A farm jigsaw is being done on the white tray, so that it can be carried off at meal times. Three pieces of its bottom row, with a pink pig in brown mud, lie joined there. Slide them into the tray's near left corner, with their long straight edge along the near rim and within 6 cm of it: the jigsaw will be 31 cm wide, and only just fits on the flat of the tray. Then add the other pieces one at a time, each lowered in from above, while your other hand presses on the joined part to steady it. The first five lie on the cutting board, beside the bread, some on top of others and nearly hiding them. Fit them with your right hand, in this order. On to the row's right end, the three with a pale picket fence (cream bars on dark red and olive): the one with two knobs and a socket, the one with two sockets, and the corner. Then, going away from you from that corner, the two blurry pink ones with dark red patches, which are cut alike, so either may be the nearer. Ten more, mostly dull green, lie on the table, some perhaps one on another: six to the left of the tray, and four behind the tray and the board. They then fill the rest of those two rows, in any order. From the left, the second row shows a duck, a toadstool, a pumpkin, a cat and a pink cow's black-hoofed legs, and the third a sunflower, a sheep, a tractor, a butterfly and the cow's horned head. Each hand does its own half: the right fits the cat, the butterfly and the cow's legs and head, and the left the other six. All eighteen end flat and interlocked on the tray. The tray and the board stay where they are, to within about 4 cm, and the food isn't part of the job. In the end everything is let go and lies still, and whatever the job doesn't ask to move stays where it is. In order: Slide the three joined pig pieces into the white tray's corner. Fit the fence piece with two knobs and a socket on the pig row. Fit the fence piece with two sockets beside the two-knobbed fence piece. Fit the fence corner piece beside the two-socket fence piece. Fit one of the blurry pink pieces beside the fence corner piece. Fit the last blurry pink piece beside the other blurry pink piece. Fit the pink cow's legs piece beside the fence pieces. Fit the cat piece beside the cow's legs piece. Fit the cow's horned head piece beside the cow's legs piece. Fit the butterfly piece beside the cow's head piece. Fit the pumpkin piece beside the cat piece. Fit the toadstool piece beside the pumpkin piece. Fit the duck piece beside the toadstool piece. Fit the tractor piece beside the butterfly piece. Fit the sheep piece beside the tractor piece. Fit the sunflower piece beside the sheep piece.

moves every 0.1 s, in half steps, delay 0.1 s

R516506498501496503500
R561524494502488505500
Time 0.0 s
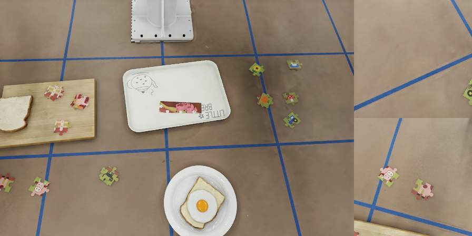C565 R364644307516597482406509468087 L665651343489597478406497534087

R633550495506474511500
R720578501507458518500
R697570503506462516500
R761590526509450519500
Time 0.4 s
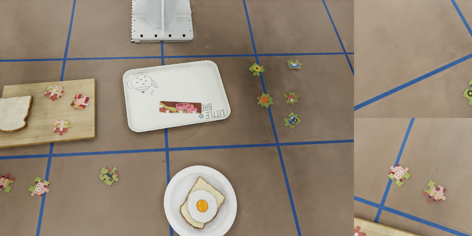C565 R377649306513598486409506460087 L665651343489597478406497534087

R703568525507460514500
R771586559508448517500
R713566551505460513500
R784582595506446516500
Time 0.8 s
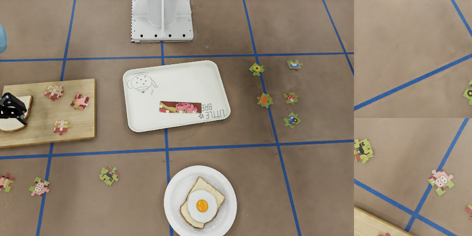C565 R405659309508599491418502443087 L665651343489597478406497534087

R722562581506458511500
R785572628508444512500
R720552606505456509500
R769556654507446509500
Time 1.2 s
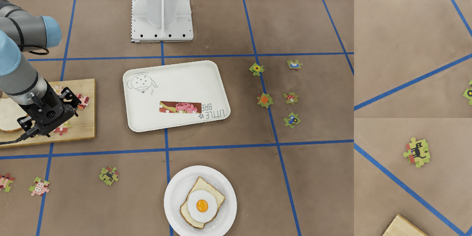C565 R434667320504600495430499428087 L665651343489597478406497534087

R706540624504458506500
R740538665506452507500
R681526631505464504500
R698522658505458504500
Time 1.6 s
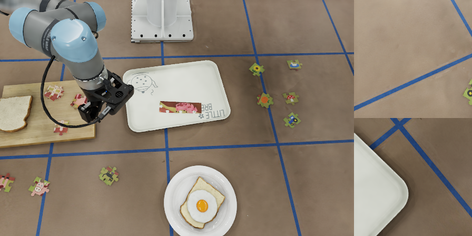C565 R462673336501600498446499416087 L665651343489597478406497534087

R689514663505460504500
R661508646503464503500
R618504610502474501500
R572500570502484501500
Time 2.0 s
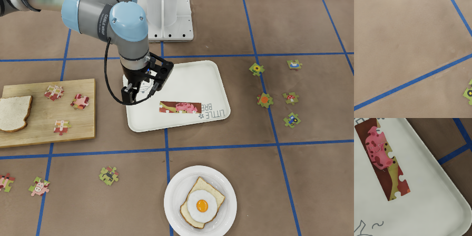C565 R484675354500600500460500408087 L665651343489597478406497534087

R540500539500492500500
R520500520
R511498509
R507498505
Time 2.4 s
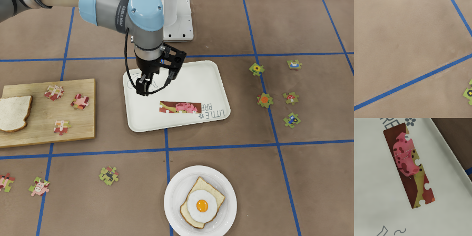C565 R490676360499600500464500407087 L665651343489597478406497534087

R506498502
hold
hold
hold
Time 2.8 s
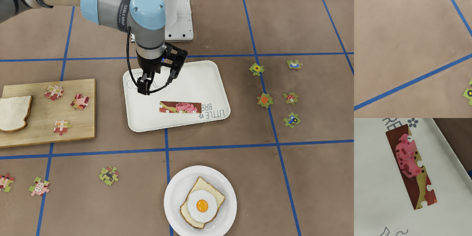C565 R491675361500600500465500406087 L665651343489597478406497534087

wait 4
R496502500
R492506503500508500500
R487512510500516500500
R479520519500528500500
R470526528500540500500
R464532539500550500500
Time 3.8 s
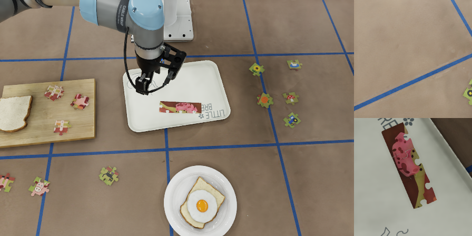C565 R490676361500600500459500409087 L665651343489597478406497534087

R457536544500560500500
R452538551500568500500
R448538554500572500500
R445538557500576500500
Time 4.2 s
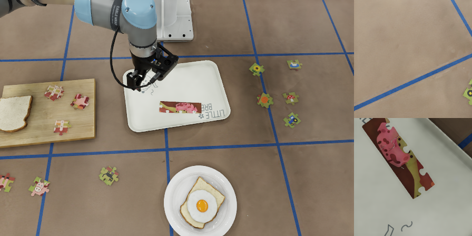C565 R485681366499600500439499421087 L665651343489597478406497534087

R442538558500578500500
R442534558500578500500
R446532555500576500500
R449528552500572500500
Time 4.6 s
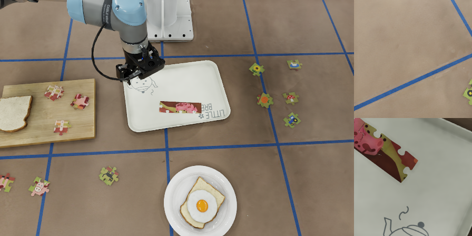C565 R478685373499600500417499445087 L665651343489597478406497534087

R453524547500564500500
R458520541500556500500
R465514535500546500500
R475510526500534500500
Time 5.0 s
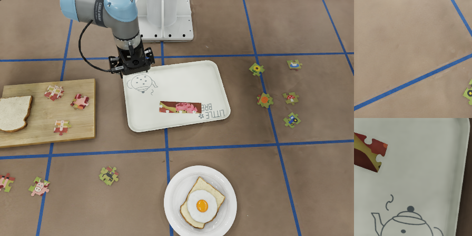C565 R473688378499600500405499470087 L665651343489597478406497534087

R484506517501522498500
R491504511499512497500
R495502507498506499500
R498500506
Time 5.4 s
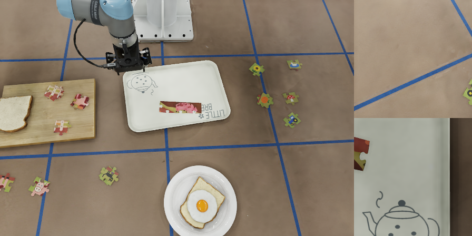C565 R471689381499600500402500481087 L665651343489597478406497534087

hold
hold
hold
hold
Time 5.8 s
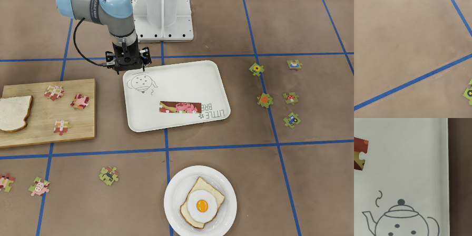C565 R470689381500600499402500481087 L665651343489597478406497534087

hold
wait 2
R500512500503500499460 L500500500500500500467
R499524502503500499460 L500500500500500500467
R500534504501500498460 L500500500500500500467
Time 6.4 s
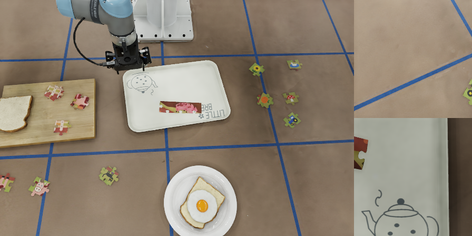C565 R470689381500600500402499481087 L665651343489597478406497534087

R498538504
R498538506500500500460 L500500500500500500480
R498538504500500500460 L500500500500500500494
R498536504500500500460
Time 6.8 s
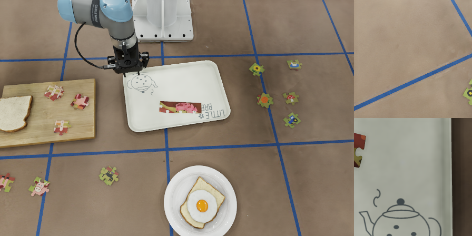C565 R470693382500600500402500481047 L665651343489597478406497534054

R498534504500500500460
R498532504500500500468
R498528504500500500483
R498526504500500500492
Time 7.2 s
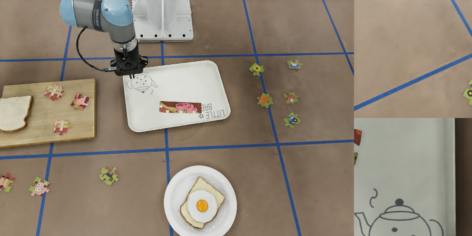C565 R470697382500600500402500481007 L665651343489597478406497534054

R498524504500500500493
R498522504
R499520502
R499518502
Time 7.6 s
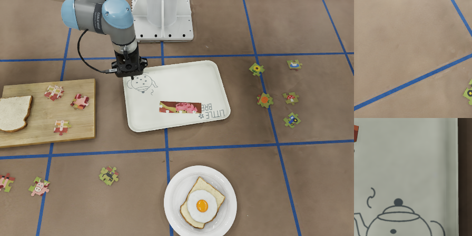C565 R470700383500600500402500481000 L665651343489597478406497534054

R499518502
R499516502
R499514502
R499514502
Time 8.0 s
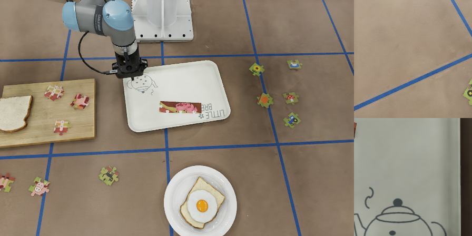C565 R470702383500600500402500481000 L665651343489597478406497534054

R499512502
R499512502
R499512502
R500512500
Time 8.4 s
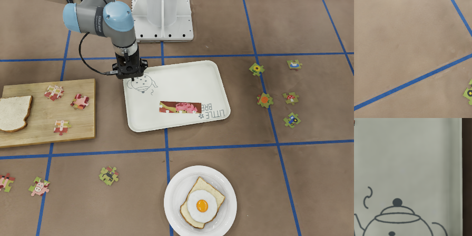C565 R470703383500600500402500481000 L665651343489597478406497534054

R500510500
R500510500
R500510500
R500510500
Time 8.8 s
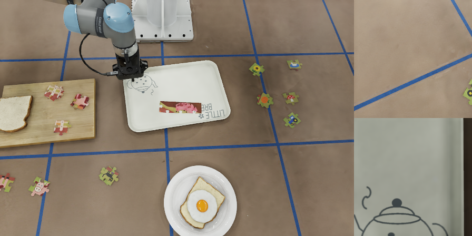C565 R470704384500600500402500481000 L665651343489597478406497534054

R500508500
R500508500
R500508500
R500506500
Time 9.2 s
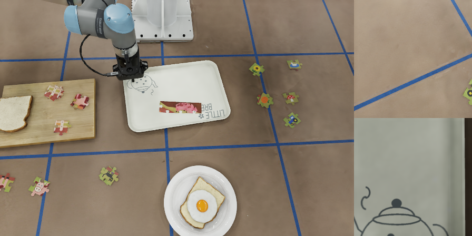C565 R470705384500600500402500481000 L665651343489597478406497534054

R500506500
R500504500
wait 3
R500502500
hold
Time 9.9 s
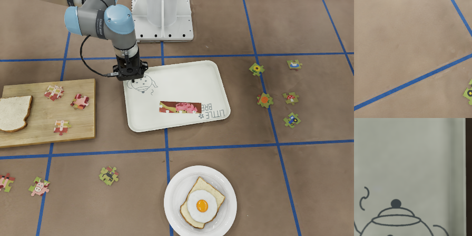C565 R470706384500600500402500481000 L665651343489597478406497534054

hold
hold
hold
hold
hold
R500502500
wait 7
L493502497
L468510488503496499500
L428524475507492499500
L378538465512488498500
L325554457515482496500
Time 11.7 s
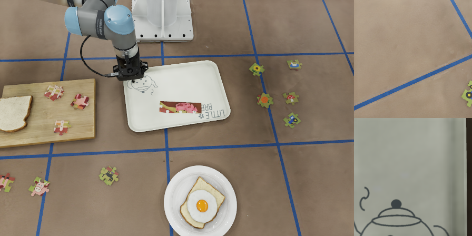C565 R470706384500600500402500481000 L662652342490597479405497532054

L271570460518478495500
L308558469513482495500
L272566482515478496500
L238572502515476496500
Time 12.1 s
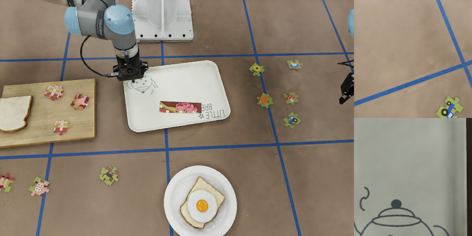C565 R470706384500600500402500481000 L639659337493599485403497525054

L284558506512480497500
L243564526513478495500
L306546525510484498500
L263552548511480496500
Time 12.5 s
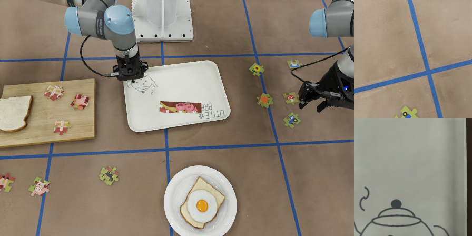C565 R470706384500600500402500481000 L611667337496599490401497516054

L226554575511476496500
L273542567508480497500
L242542593508478497500
L311528573507484499500
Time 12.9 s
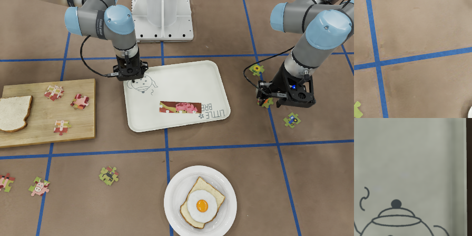C565 R470706384500600500402500481000 L583673344498600494400499507054

L288526598508482497500
L273520617508480497500
L317514600505484498500
L312508612505484498500
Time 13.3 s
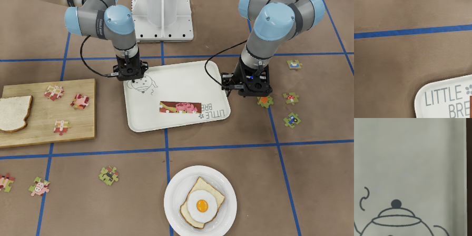C565 R470706384500600500402500481000 L557677355500600497400500499054

L324504613504484500500
L341500610504486500500
L373498591504488502500
L414496563502492501500
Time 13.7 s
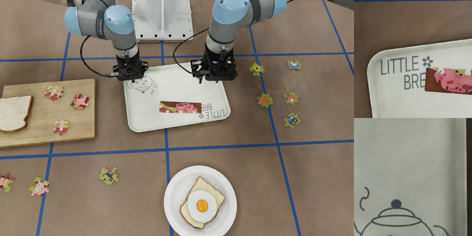C565 R470706384500600500402500481000 L536678368500600499400500493054

L448496539
L472496520
L485498509
L491498505
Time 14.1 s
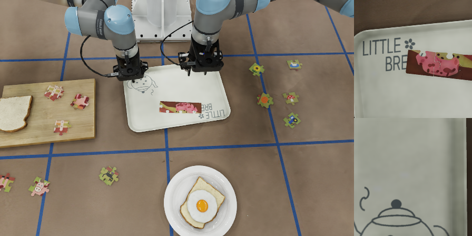C565 R470706384500600500402500481000 L529678374500600500401500490054

L497498503
hold
hold
hold
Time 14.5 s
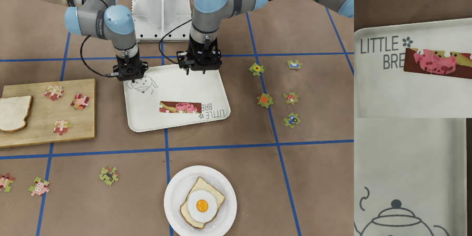C565 R470706384500600500402500481000 L528678374500600500401500490054

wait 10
L498502499
L495504496500492500500
L491508492500484500500
L487514485500472500500
L481518479500460500500
L476522474500448500500
L474526469500438500500
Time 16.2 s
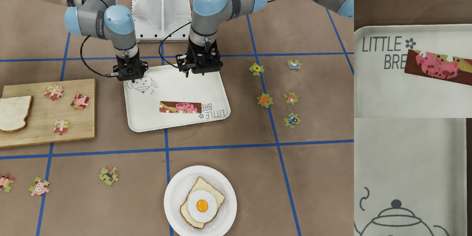C565 R470706384500600500402500481000 L527679373500600500402500480054

L469530465500430500500
L467532462500422500500
L466534459500416500500
L464536456500412500500
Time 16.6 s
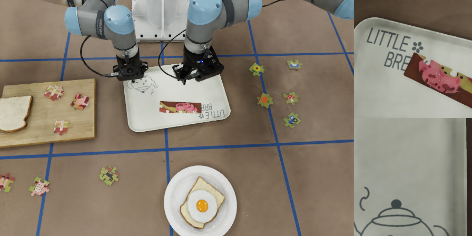C565 R470706384500600500402500481000 L524683369500600500412500453054

L463536455500410500500
L463536455500408500500
L464536456500408500500
L464534456500410500500
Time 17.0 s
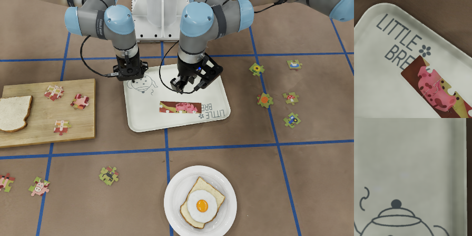C565 R470706384500600500402500481000 L520687364501600500435500424054

L468532458500414500500
L469530460500418500500
L472528464500424500500
L475524467499432502500
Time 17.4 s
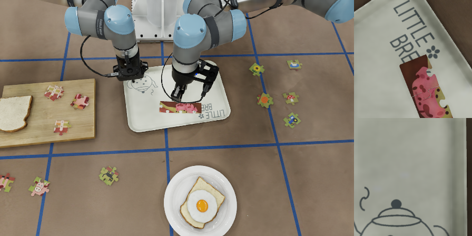C565 R470706384500600500402500481000 L516691359501600500466500406054

L479520473499442502500
L481516479499454502500
L487510484500466500500
L490506489500478500500
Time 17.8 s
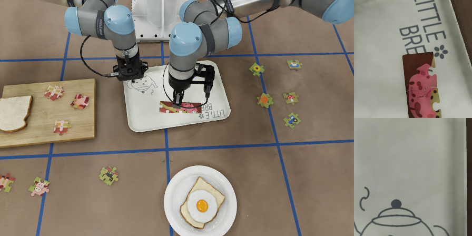C565 R470706384500600500402500481000 L514694355500600500491500400054

L494502493500488500500
L495500496500494500500
L496500498
hold
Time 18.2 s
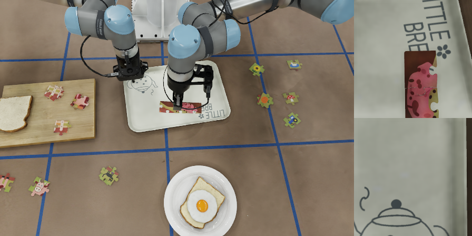C565 R470706384500600500402500481000 L513695354500600500497500400054

hold
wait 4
L504510500
L508518501
L511526500
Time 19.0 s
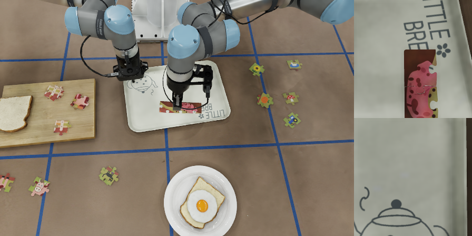C565 R470706384500600500402500481000 L512695354500600500498500400054

L513528501
L516532503
L514530504
L514530504
